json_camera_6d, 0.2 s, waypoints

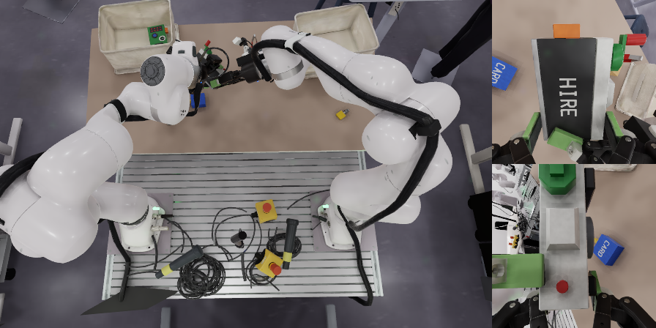R -104 -287 1038, -90 21 39, 34 -24 91, 50. L -115 -309 1014, 34 -24 91, 63 -66 -41, 76. Camera 1069, -1 -28 -96
{"right": {"position": [-0.104, -0.287, 1.038], "rotation": [-0.288, -0.947, -0.142, 0.338, -0.239, 0.910], "gripper": 0.050}, "left": {"position": [-0.115, -0.309, 1.014], "rotation": [-0.702, -0.709, 0.071, 0.626, -0.662, -0.412], "gripper": 0.076}}

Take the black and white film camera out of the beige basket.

{"right": {"position": [-0.102, -0.288, 1.041], "rotation": [-0.281, -0.949, -0.144, 0.338, -0.238, 0.911], "gripper": 0.009}, "left": {"position": [-0.115, -0.308, 1.011], "rotation": [-0.705, -0.706, 0.071, 0.621, -0.662, -0.420], "gripper": 0.082}}
